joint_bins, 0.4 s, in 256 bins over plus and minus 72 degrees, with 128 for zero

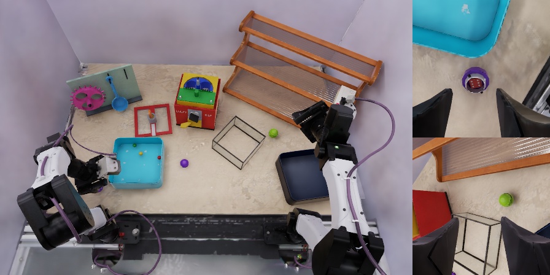R joints -11 58 45 -18 -7 41, 328 -325 216, 86 -5 -51, -40 -68 -61, 52. L joints 31 74 40 -61 19 106, 161 373 53, 9 -33 -94, -96 -27 0, 54. Camera -155 3 963, 48 -2 -88, 0 -100 2

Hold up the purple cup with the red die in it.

128 128 128 128 128 128 150 128 130 124 134 128 128 153
